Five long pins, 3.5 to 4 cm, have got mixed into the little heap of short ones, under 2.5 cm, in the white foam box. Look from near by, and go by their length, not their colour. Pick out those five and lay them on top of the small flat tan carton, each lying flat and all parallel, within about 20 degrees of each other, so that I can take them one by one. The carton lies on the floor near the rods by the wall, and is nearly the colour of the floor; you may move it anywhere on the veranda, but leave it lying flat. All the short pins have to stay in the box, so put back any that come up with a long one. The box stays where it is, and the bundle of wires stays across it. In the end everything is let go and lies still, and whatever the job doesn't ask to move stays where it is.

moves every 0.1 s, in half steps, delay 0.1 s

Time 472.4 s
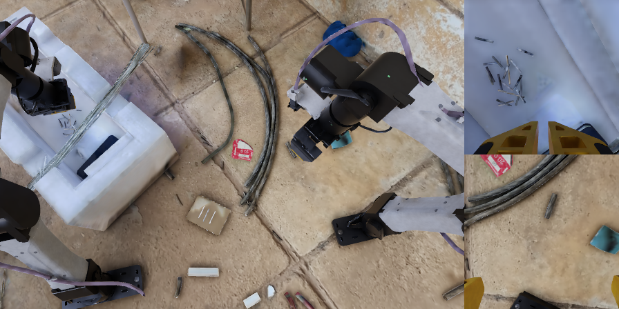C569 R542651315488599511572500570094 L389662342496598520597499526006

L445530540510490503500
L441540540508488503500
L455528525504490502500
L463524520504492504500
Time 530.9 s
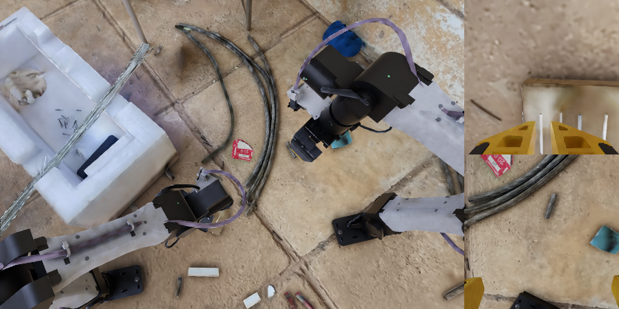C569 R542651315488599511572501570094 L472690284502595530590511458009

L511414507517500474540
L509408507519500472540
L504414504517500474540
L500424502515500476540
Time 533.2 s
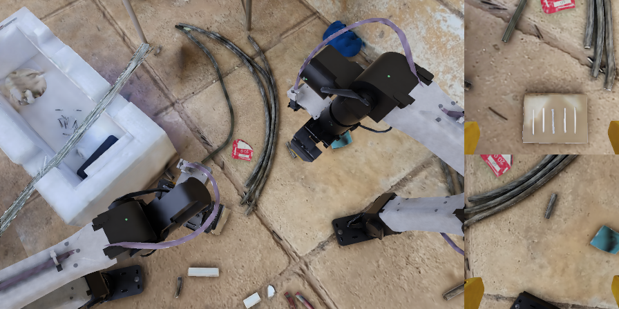C569 R542651315488599511572501570094 L474669285524586544591496458093

hold
hold
hold
hold
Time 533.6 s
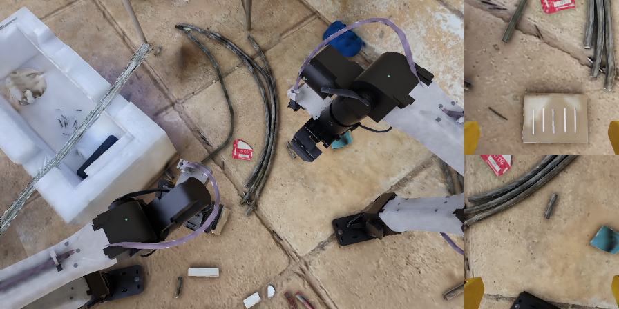C569 R542651315488599511572501570094 L474669285524586544591496458093

done
